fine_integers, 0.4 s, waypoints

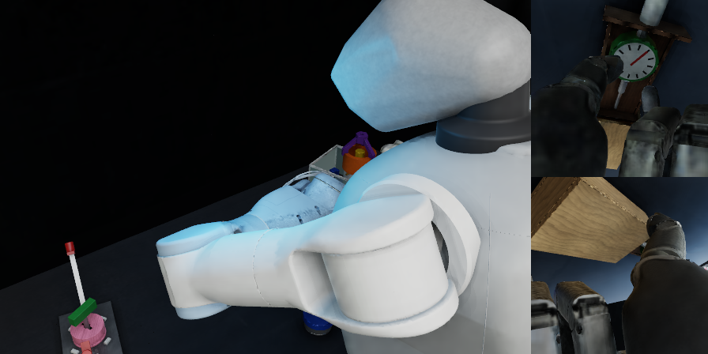R 283 -299 68, 11 33 -94, -95 31 0, 92, tips -67 -40 198, -69 -147 199, -27 -76 98, -7 -80 92, 11 -87 83. L 343 -117 55, 11 8 -99, 67 -74 1, 29, tips -48 77 197, -47 114 197, -22 76 100, -3 78 94, 16 85 83. Camera -194 547 797, 63 -56 -55, -66 -75 0
28322,-29892,6830,-16671,22976,2913,9212,-6734,-3970,19841,-6853,-14725,19938,-2729,-7558,9802,-713,-7991,9237,1070,-8717,8327,34326,-11703,5454,-28900,-11133,-2001,2916,-4837,7688,19672,-4683,11439,19652,-2211,7583,9962,-264,7764,9443,1577,8460,8331

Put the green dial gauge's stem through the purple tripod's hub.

28339,-29919,6846,-16658,23016,2906,9500,-6710,-4044,19862,-6815,-14657,19955,-2724,-7552,9808,-713,-7991,9237,1064,-8728,8320,34403,-11722,5495,-28903,-11131,-2018,6396,-5549,6226,19958,-5454,13238,20005,-2207,7577,9969,-269,7771,9436,1571,8469,8324
